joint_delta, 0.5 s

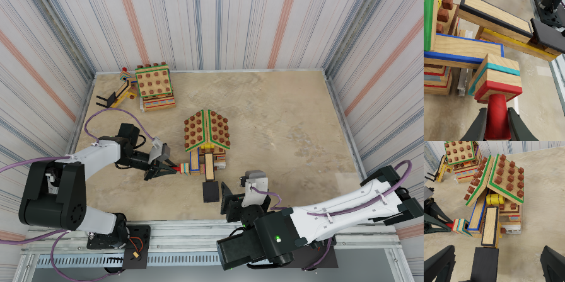R joints 106 73 63 -76 66 101, 94 -67 243, 87 27 -41, 18 -95 -24, 69. L joints -8 86 40 -40 62 69, 204 128 95, -8 -87 -48, -97 -4 24, 17. Camera -113 -6 845, 49 0 -87, -2 -100 -1

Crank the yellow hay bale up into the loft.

R500500500500500500501 L476369383700452461483
